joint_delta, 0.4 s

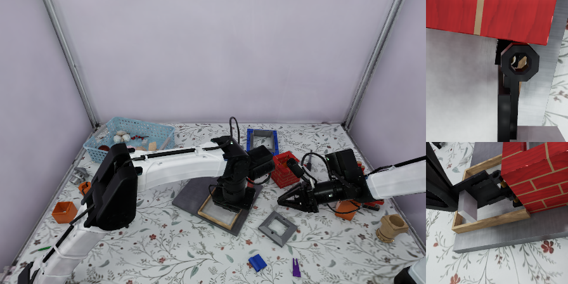R joints 17 92 34 6 -55 -13, 261 -175 88, 11 88 -45, 80 -35 -48, 18. L joints -63 139 124 -69 -5 -42, 245 -34 69, 16 -6 -99, -36 -93 0, 4. Camera -184 17 678, 77 1 -64, 1 -100 -1

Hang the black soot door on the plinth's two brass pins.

R500500500500500500501 L503483475514501502496
